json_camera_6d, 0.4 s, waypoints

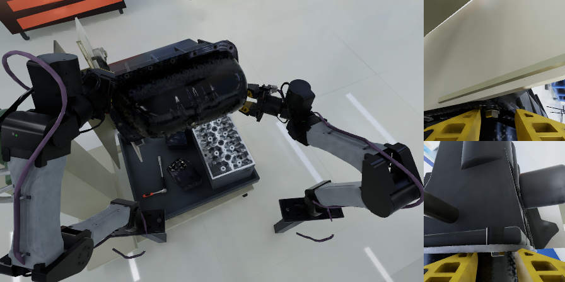R 84 -141 748, -92 -31 25, -12 82 56, 30. L -251 -134 569, 1 -51 86, 33 -81 -49, 28. Camera 1353, -2 -47 -88
{"right": {"position": [0.084, -0.141, 0.748], "rotation": [0.382, -0.486, 0.786, -0.121, 0.817, 0.564], "gripper": 0.030}, "left": {"position": [-0.251, -0.134, 0.569], "rotation": [-0.943, -0.291, -0.160, 0.332, -0.808, -0.486], "gripper": 0.028}}

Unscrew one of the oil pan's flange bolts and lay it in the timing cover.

{"right": {"position": [0.085, -0.142, 0.751], "rotation": [0.388, -0.486, 0.783, -0.122, 0.815, 0.567], "gripper": 0.000}, "left": {"position": [-0.253, -0.132, 0.573], "rotation": [-0.943, -0.289, -0.165, 0.333, -0.824, -0.459], "gripper": 0.000}}
